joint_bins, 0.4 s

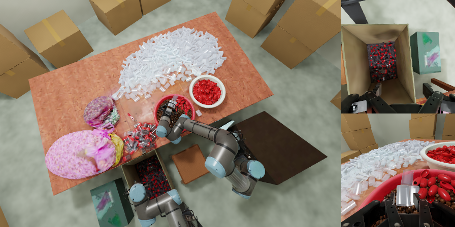R joints 105 -46 87 -160 -142 -114, 755 -189 122, 49 -69 -53, -86 -48 -16, 45. L joints 73 -101 117 -107 -78 6, 438 370 217, 8 19 -98, 37 91 21, 88. Camera 419 96 1349, 22 -19 -96, -66 -75 0

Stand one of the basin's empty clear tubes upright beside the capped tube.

127 131 128 125 128 127 133 128 128 128 128 128 128 255
